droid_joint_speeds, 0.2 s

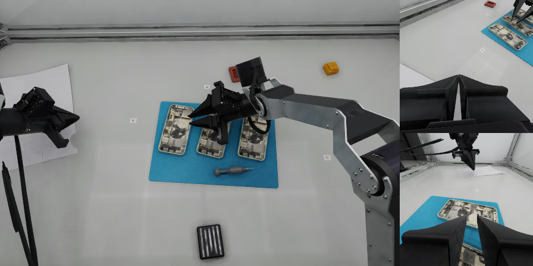R joints 22 135 85 -5 -52 -51, 414 37 44, 0 87 -50, 100 2 4, 21. L joints 21 113 67 -25 36 63, 415 341 55, 46 -45 -76, -74 -68 -4, 4. Camera 106 23 636, 41 0 -91, -1 -100 0

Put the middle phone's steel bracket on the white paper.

[0.00, 0.00, 0.00, 0.00, 0.00, 0.00, 0.77, 0.31, 0.24, 0.29, -0.12, 0.07, 0.12, 1.00]
